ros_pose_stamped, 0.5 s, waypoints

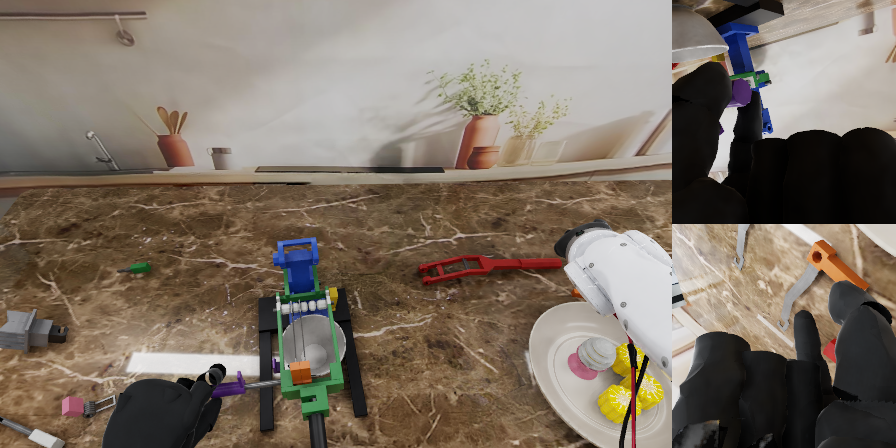R 572 -464 52, -6 -17 -98, -90 44 -2, 19, tips 8 -134 197, 17 -156 186, -25 -133 94, -8 -135 88, 8 -125 80. L 351 143 102, 51 -64 -57, 80 11 59, 13, tips -1 138 196, 5 154 185, -23 131 94, -13 128 84, 4 124 76. Camera 160 -10 625, 69 0 -73, 0 -100 0
right_pose: {position: {x: 0.5717, y: -0.4644, z: 0.0519}, orientation: {x: 0.528, y: -0.844, z: 0.057, w: 0.074}}
right_gripper: {position: 0.0194}
right_thumb: {thumb_x: 0.0080, thumb_y: -0.1341, thumb_z: 0.1969}
right_index: {index_x: 0.0168, index_y: -0.1561, index_z: 0.1860}
right_middle: {middle_x: -0.0255, middle_y: -0.1333, middle_z: 0.0939}
right_ring: {ring_x: -0.0079, ring_y: -0.1354, ring_z: 0.0879}
right_little: {little_x: 0.0082, little_y: -0.1248, little_z: 0.0798}
left_pose: {position: {x: 0.3505, y: 0.1432, z: 0.1023}, orientation: {x: 0.666, y: 0.585, z: -0.021, w: 0.461}}
left_gripper: {position: 0.0131}
left_thumb: {thumb_x: -0.0007, thumb_y: 0.1379, thumb_z: 0.1956}
left_index: {index_x: 0.0053, index_y: 0.1541, index_z: 0.1853}
left_middle: {middle_x: -0.0227, middle_y: 0.1307, middle_z: 0.0941}
left_ring: {ring_x: -0.0131, ring_y: 0.1284, ring_z: 0.0844}
left_little: {little_x: 0.0044, little_y: 0.1236, little_z: 0.0759}

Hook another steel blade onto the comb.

right_pose: {position: {x: 0.5696, y: -0.4645, z: 0.0081}, orientation: {x: 0.524, y: -0.845, z: 0.064, w: 0.088}}
right_gripper: {position: 0.0220}
right_thumb: {thumb_x: 0.0082, thumb_y: -0.1343, thumb_z: 0.1968}
right_index: {index_x: 0.0169, index_y: -0.1558, index_z: 0.1858}
right_little: {little_x: 0.0083, little_y: -0.1247, little_z: 0.0799}
left_pose: {position: {x: 0.3506, y: 0.1434, z: 0.1023}, orientation: {x: 0.666, y: 0.586, z: -0.022, w: 0.461}}
left_gripper: {position: 0.0000}
left_thumb: {thumb_x: -0.0013, thumb_y: 0.1382, thumb_z: 0.1957}
left_index: {index_x: 0.0052, index_y: 0.1544, index_z: 0.1855}
